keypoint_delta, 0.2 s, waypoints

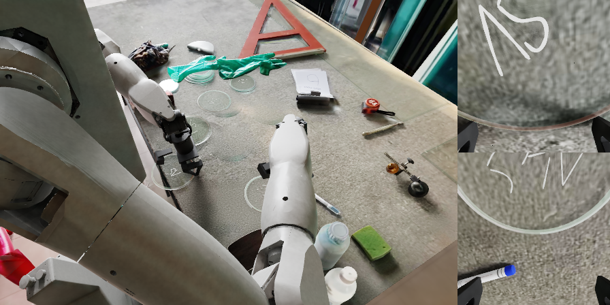R 202 740 546, 17 98 6, -37 1 93, 89. L -124 791 630, 17 98 6, -32 0 95, 89. Camera 804, 0 76 65, 100 0 0

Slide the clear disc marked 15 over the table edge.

R500500500502500496498500504 L508482505496499508501502500
